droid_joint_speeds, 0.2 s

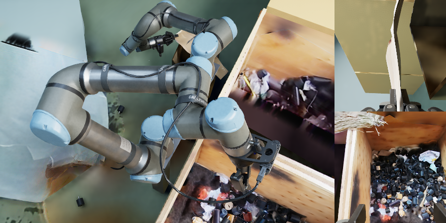R joints -74 -54 -110 -79 83 16, 370 -299 1365, 50 -2 -87, -4 -100 0, 87. L joints 75 -201 -40 -118 27 -95, -361 705 504, 69 72 -3, 3 -6 -100, 9. Camera 238 -588 2197, -20 38 -90, 89 46 0

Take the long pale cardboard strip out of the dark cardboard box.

[0.00, 0.00, 0.00, 0.00, 0.00, 0.00, 0.00, 0.00, 0.00, -0.01, 0.02, 0.00, -0.02, 1.00]
